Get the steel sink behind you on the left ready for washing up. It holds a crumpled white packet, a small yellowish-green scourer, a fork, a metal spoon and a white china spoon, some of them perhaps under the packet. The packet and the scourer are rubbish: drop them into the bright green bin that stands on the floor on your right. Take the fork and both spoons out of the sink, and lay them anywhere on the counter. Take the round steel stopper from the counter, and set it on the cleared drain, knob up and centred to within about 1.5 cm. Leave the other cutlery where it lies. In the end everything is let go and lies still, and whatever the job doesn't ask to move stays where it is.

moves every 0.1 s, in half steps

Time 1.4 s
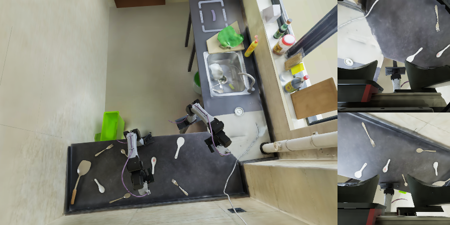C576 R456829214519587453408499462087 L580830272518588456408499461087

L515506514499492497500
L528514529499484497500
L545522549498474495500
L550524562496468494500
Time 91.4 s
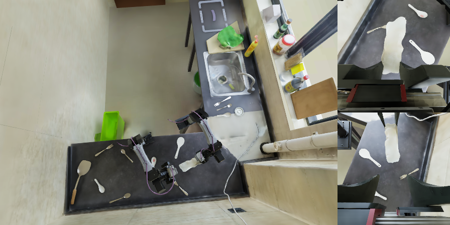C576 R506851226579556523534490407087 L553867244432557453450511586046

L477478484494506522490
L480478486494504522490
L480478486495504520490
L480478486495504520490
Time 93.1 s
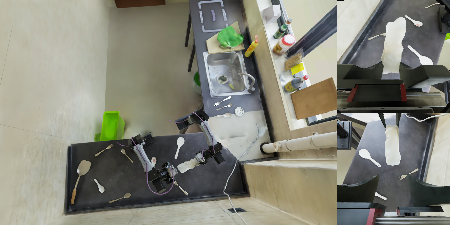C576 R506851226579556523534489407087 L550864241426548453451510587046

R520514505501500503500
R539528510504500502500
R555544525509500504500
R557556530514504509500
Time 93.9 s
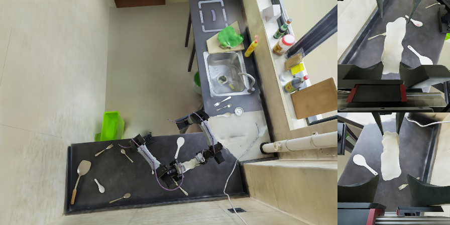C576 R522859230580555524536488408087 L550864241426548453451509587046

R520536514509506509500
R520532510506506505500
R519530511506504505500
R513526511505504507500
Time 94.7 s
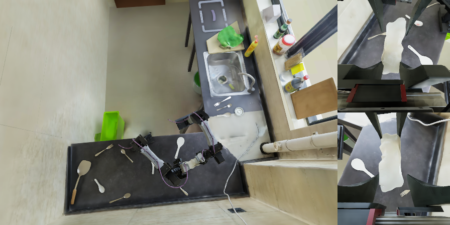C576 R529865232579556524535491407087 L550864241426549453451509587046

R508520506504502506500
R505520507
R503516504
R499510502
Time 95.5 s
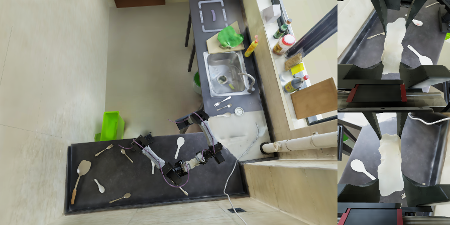C576 R531867233579556525535492407058 L550865242426549453451509587046

R496506500501502503460
R496504500501502503460
R496504500501502503460
R496504500
R496504500
R496504498
R496502498 L501496498
R496502498 L501496498
R496502498 L499496497
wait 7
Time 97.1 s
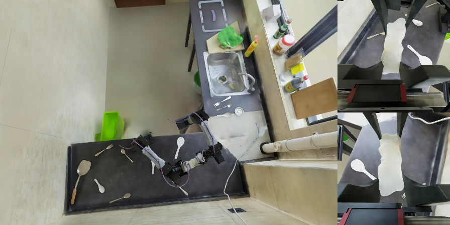C576 R531867234579556525535492407057 L550865242426549454451508587046

L501496498500500500535
L501496498500500500535
L501498498498500499528
R516476499495494488490 L505514504
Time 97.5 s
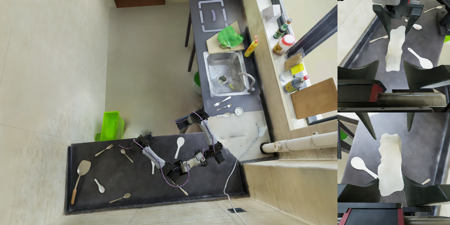C576 R528872233575562523531496405057 L549861241425545452451511587079

R520470501496492485490 L508524506509500495500
R517470502496492485490 L508526506509500495500
R514474503497492488490 L508524506509500495500
R512478503498494490490 L524510514509498495500
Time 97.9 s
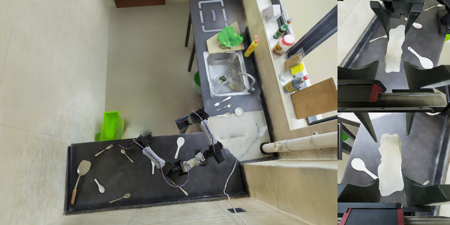C576 R529870234577559524533496406057 L549862242425547453452511587079

R509480500496496494490 L540494524508496497500
R506484496495498496490 L562480528502488496500
R505484494495498496490 L577472529496482494500
R504488495 L575474534496480494500
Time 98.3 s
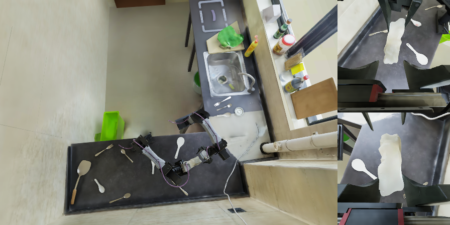C576 R530869234578557525534494406057 L558859248429549450445506583079

R504492497 L572480540496472494500
L571484546495466491500
L548488543500472496500
R494498495499510502490 L540502546504466500500
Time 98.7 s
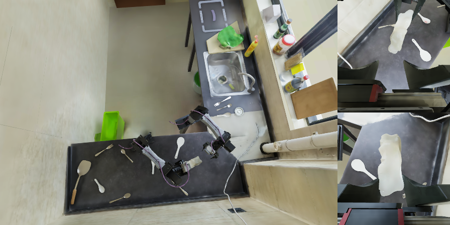C576 R530868234578557525534493406057 L569856254440550437433512573079

R488494492501518503490 L543516550507460504500
R478492487503532504490 L544522560511450505500
R465494490505542507490 L542522560510448507500
R453500491510552512490 L534526559511446510500
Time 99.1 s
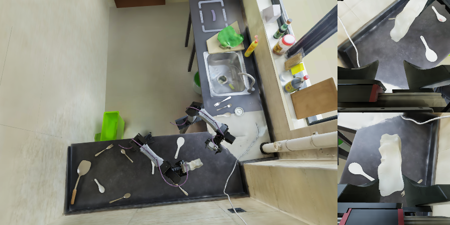C576 R530864231582555514524489403057 L578858261459551424418516555079

R449508486514558513490 L532530558512444512500
R447514481515562514490 L532534562513444515500
R447514476515564514490 L533536565512444517500
R444514473514564513490 L536536567509444518500
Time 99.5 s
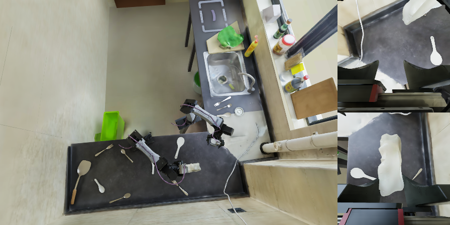C576 R525861229582557496500494400057 L585862270481552417406515530079

R443514470512566512490 L536534569509444518500
R440512468510566512490 L538534572507444517500
R439512466511568510490 L539532575506444516500
R437512465511568510490 L538532577505446518500
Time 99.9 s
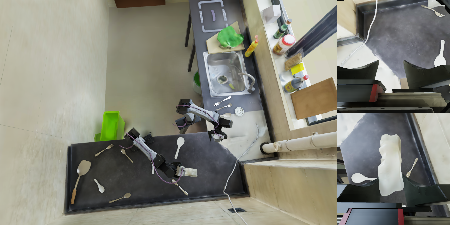C576 R519859225577559477474497404056 L593865282504553415401511502079

R433514465510568512490 L537532580503448517500
R442520472508554511490 L524524556502464514500
R441520471506554510490 L521524557500466513500
R438520472506556510490 L524522565498462513500
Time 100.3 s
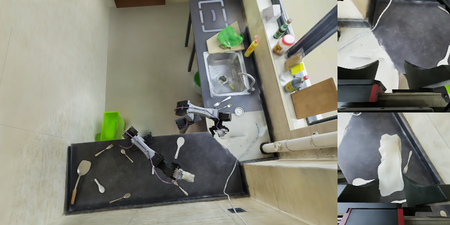C576 R514857222570562463454499411056 L599868292520554418402506480079

R439520475506550510490 L518522558499466511500
R436518471506552510490 L517518562497468512500
R433516469506554510490 L517518571497466512500
R436514471505550509490 L514520567496468513500
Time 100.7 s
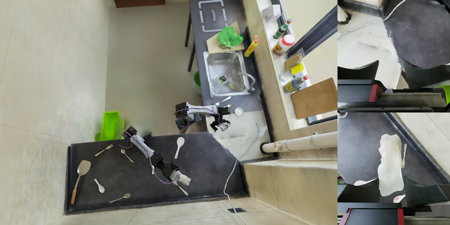C576 R508858220561565455439502421056 L604869304535555424408503460079

R437506469501552507490 L509520564494472513500
R433500468501554507490 L509522569491472514500
R435498468501552507490 L510520565490474511500
R431494464499554506490 L512516566490474511500
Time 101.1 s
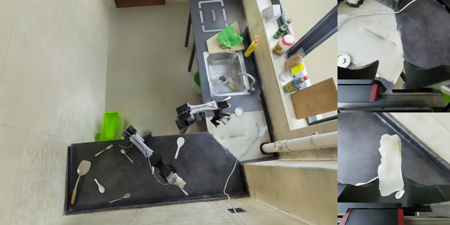C576 R501860218550570448426502433056 L606872317545556430417496444079

R432484462496556505490 L511512570488472510500
R434478461494552504490 L512508566489474508500
R433474460494554504490 L518502569490474506500
R428474460494554504490 L522500573490474506500
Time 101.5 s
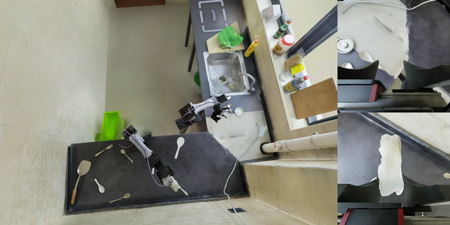C576 R494859215538572442415502447056 L608875329552556436429488431079

R429478463494552504490 L520500572490474506500
R425478466494552504490 L518502573489474508500
R421478466496552505490 L518502578488474510500
R420478468495552506490 L518502578488474510500
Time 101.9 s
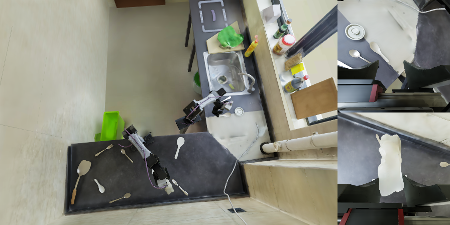C576 R486858212526575439407503464056 L611876342558557442442480421079

R418478467493552505490 L517504579487474509500
R417480470495552506490 L514506580487474509500
R411482472495552506490 L514506585486474511500
R409482473495550506490 L511506583483474512500
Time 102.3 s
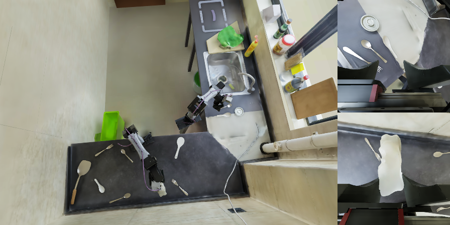C576 R476857209514577438402503482056 L613878356563558448455472415079

R407482477496550507490 L509508587483474512500
R403482479497548510490 L506510588482474514500
R425482481494540508490 L506506561487480509500
R423486485494538508490 L504506560487482509500
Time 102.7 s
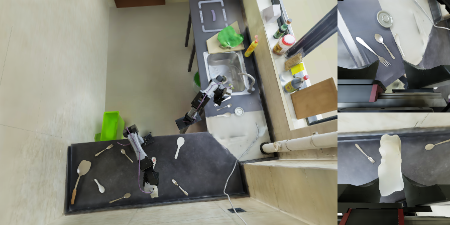C576 R466856207504579438400503498056 L614880369565558451467464413079

R420490490497538510490 L502506559487482509500
R415490492497538510490 L501510567487482509500
R424486492496534509490 L498510555487484509505
R442486492496526509490 L498506537490488506500
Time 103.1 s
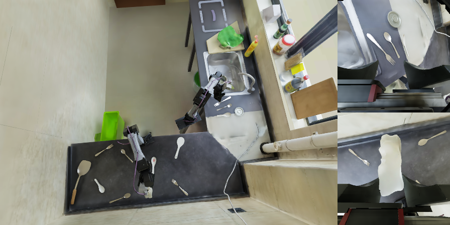C576 R458857206496581441400502510056 L614881378567558454475459412082

R446488496496524509490 L499506530491490505500
R449488495496522509490 L498506528491492505500
R447492499496522509490 L499508530491492505500
R452490499496522509490 L498508526493492505500
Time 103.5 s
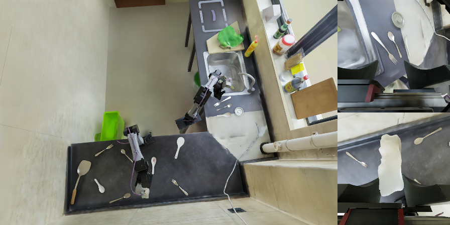C576 R453856206493581442401502515056 L614882382567558454479456413083

R457490501496520509490 L499506524494492504500
R457492501497520510490 L498506523493492505500
R455490500496520509490 L496506522493492505500
R458490500496518509490 L497508521493492505500
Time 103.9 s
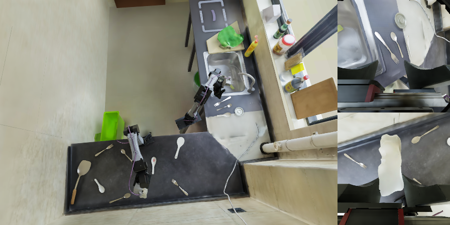C576 R450856206491582443402502518056 L614882385568558455481455413083

R464490500496516509490 L497506514494494504500
R470490501496514509490 L497506510494494504500
R473490500496514509490 L496506507494496504500
R473490500496514509490 L495506506494496504500
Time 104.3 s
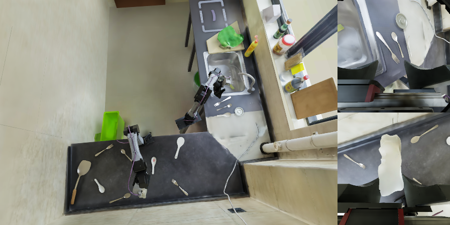C576 R450856206491582443402502519056 L614882386568558455482455413083

R471490499496514509490 L496506507496496503500
R473490500496512509490 L496506507496496503500
R477492498496510509490 L498504504
R483496498496508507490
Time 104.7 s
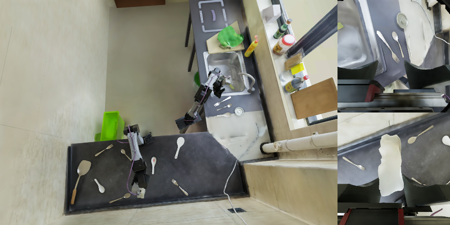C576 R447855206486581442403500523056 L614883387568558455483453413083

R489498499498506504490
R494500499
hold
hold
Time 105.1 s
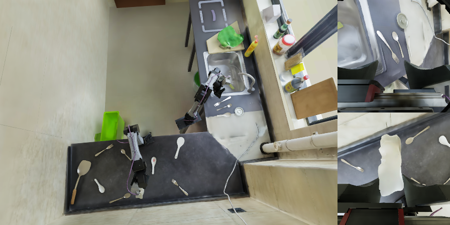C576 R446855206484580442403499525056 L614883387568558455484453413083

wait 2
R476502504503508499490 L498506528496494503500
R448502506505518498490 L497512556493486505500
R429502512508524497490 L498522577492482507500
R427500513506526496490 L497526579492480507500
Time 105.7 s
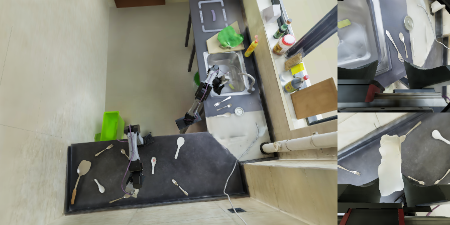C576 R436855207477582447407498537056 L614885397570559459491450414083

R431498513507524495490 L500526578492480507500
R460498509504514495490 L500518549496486505500
R462500510503512495490 L505520549497486505500
R454504513505516494490 L510526556497484505500
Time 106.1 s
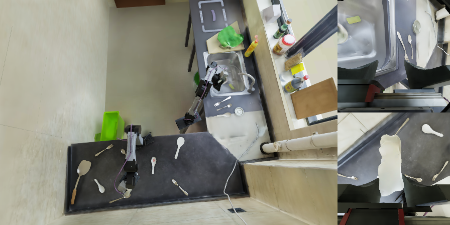C576 R426855210471583452413498550056 L614889407572560464500448415083

R438504518507522495490 L515534574500482504500
R455502514504514495490 L506530552497484505500
R458504513505514494490 L515532547502484505500
R454506517506516492490 L528534552507484504500
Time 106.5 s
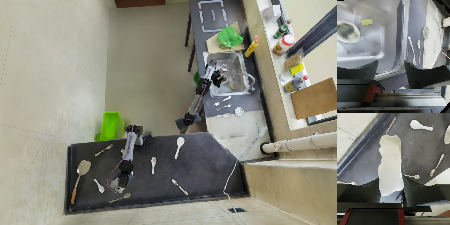C576 R415854213466584458422499562056 L616894418574561472509450414083

R439508524508520493490 L538542559509482504500
R460510514507512495490 L527536536501486507500
R461512516508512493490 L535540524503486508500
R455514520508514493490 L552542525511488505500
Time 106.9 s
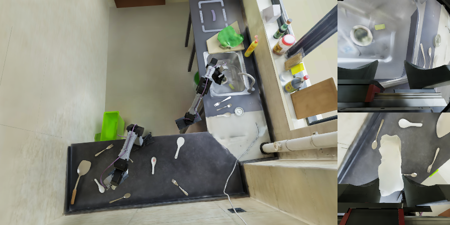C576 R405853218462585464431500572056 L620900428576564484517457411083

R440516527509520491490 L566548524513488504500
R460516518510512494490 L548548501503490508500
R462518519509512491490 L546556492503490508500
R457516524507514490490 L554560495510490507500
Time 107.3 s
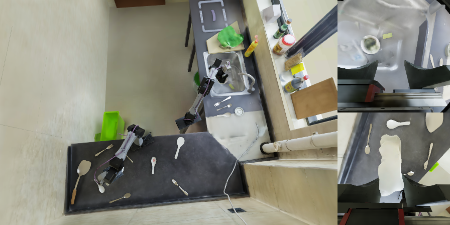C576 R396853223458586470442500581056 L630904434577564495521468408083

R444516533509520491490 L566568492512490508500
R461516521508512493490 L548564479502492510500
R463516522506512492490 L547568476502490510500
R458516531506514492490 L551568487510488507500
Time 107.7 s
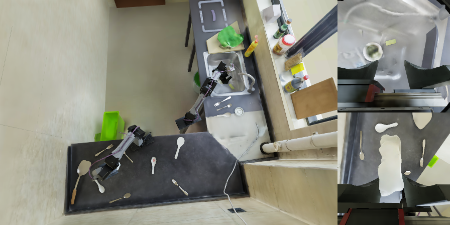C576 R388853229456587477454500589056 L640910435577563504525476406083

R447516541507520490490 L561572490514488507500
R463516526507512490490 L544566479506492510500
R464518527505512489490 L543570476505492509500
R461518534503514490490 L549568486511490505500
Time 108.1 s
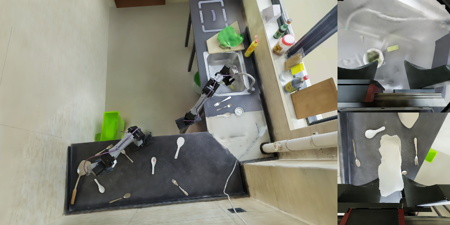C576 R379853237454588484467500594056 L650917436577562513528485405083

R451516545503520490490 L560572491516488503500
R467516531504512491490 L546562483510490507500
R466516533503512490490 L544558483510492507500
R464518542503516488490 L548548497514490503500
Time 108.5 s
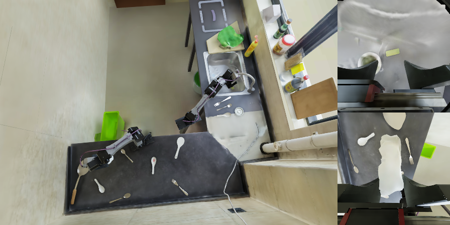C576 R372853245454588491480500598056 L657927434576562519532491406083

R453518555503522488490 L556546503519490498500
R455520560503522488490 L546550496513492500500
R457520561501522489490 L536552491510494503500
R459522560501522489490 L528544493508494502500
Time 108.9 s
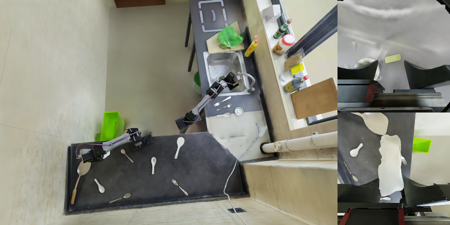C576 R364854258454589500499499600056 L663935434576560526534497406083

R463524562499522488490 L521526499508496502500
R465526563499522488490 L515510496506496501500
R466528561499522488490 L513500495
R468528562497522488490 L513498495
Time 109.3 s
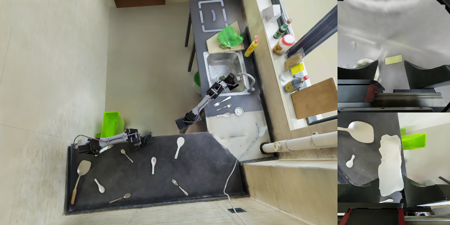C576 R358855271457590509518499598056 L664937435575560528536499407083

R468532565496522489490 L513500491
R471534564496522489490 L513500491
R472536562495524491490 L511500492
R470540561494524490490 L505502494
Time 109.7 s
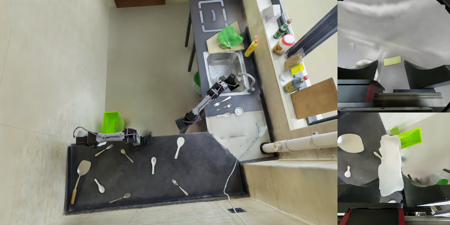C576 R354858285462591516534498594056 L666937434575559529536500407083

R471540559493524492490
R473546560491526491490
R476550559491528491490 L497504501
R477550556490528493490 L498504499
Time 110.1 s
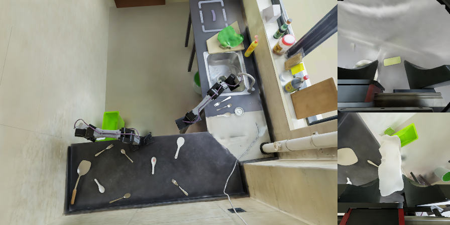C576 R351863298467592521550498587056 L666937434575559529536501407083

R478556554490528493490
R477560556490530493490
R479566552489528490490
R479574548487530489490
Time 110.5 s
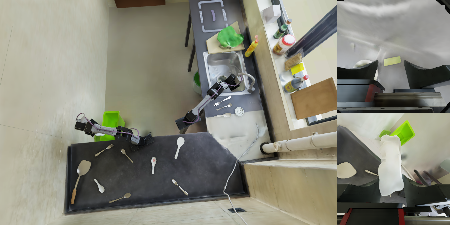C576 R349870309473593524564499577056 L666937434575559529536500407083

R476578544488530492490
R473580542487530494490
R474586536488528492490
R473592532486528491490
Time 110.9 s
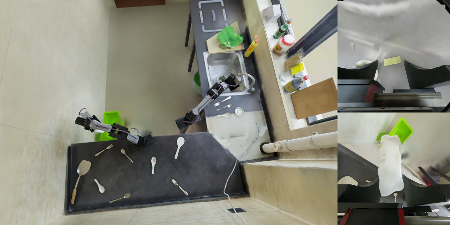C576 R345880318479594525576500565056 L666937434575559529536500407083

R473596527486528491490
R480574517490522493490
R484576514490520493490
R481582515491520496490
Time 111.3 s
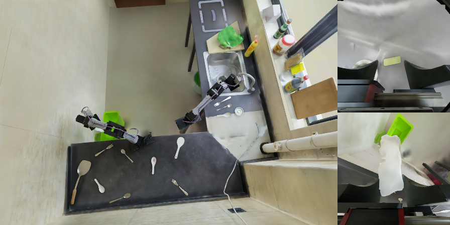C576 R341891322483596525584501555056 L666937434575559529536500407083

R478596523489522495490
R491584514489516490490
R493586510489514490490
R488588510491514496490
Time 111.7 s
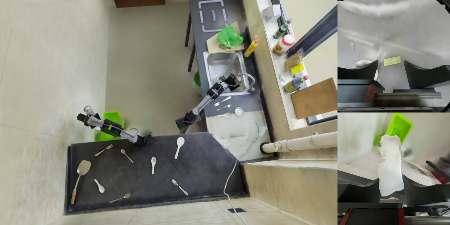C576 R339902326487596524589500546056 L666937434575559529536500407083

R485600513491516496490
R498586504490512493490
R504590502489510490490
R499594502490510493490
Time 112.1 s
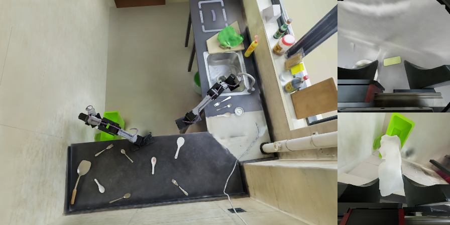C576 R336912330489597524592501540056 L666937434575559529536500407083

R497608505490512493490
R505592498491510491490
R509592495491508491490
R502594496491506496490
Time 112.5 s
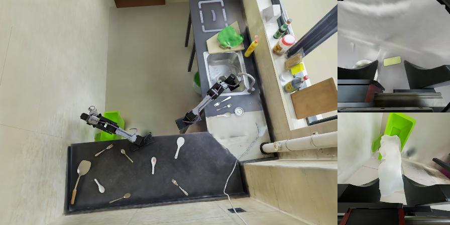C576 R335924332491597523594501535056 L666937434575559529536500407083

R500608500491508496490
R512594493491506491490
R519596489489504490490
R512598490492504494490
